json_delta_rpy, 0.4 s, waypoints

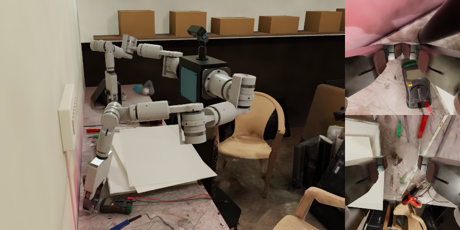R 451 -383 149, 0 -1 -100, -1 -100 1, 101. L 739 411 8, 22 -16 -96, -61 -79 -1, 15. Base. Camera 854 1628 876, -36 -87 -34, -92 38 0

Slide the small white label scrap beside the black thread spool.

{"right": {"position": {"x": -0.1, "y": -0.2, "z": -0.3}, "rotation": {"roll": -0.1, "pitch": 0.1, "yaw": 0.0}}, "left": {"position": {"x": -1.6, "y": -3.7, "z": -0.1}, "rotation": {"roll": 0.0, "pitch": 0.0, "yaw": -1.0}}}
